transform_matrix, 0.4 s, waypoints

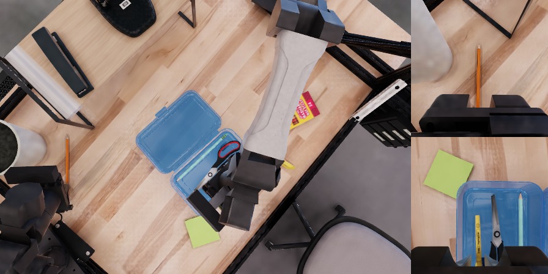R -203 19 38, 4 33 -94, 99 -13 0, 22. L 109 326 14, 44 -35 -83, -74 -67 -10, 5. Camera -113 19 723, 3 -5 -100, -76 -64 1
right matrix: 0.120 0.992 0.037 -0.203 0.936 -0.125 0.329 0.019 0.331 -0.005 -0.944 0.038; gripper: 0.022
left matrix: 0.514 -0.739 0.435 0.109 -0.656 -0.666 -0.355 0.326 0.552 -0.103 -0.827 0.014; gripper: 0.005

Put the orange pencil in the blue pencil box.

right matrix: -0.016 1.000 -0.012 -0.207 0.948 0.019 0.317 0.010 0.317 -0.006 -0.948 0.100; gripper: 0.021
left matrix: 0.472 -0.789 0.393 0.097 -0.702 -0.606 -0.374 0.321 0.534 -0.100 -0.840 0.073; gripper: 0.000
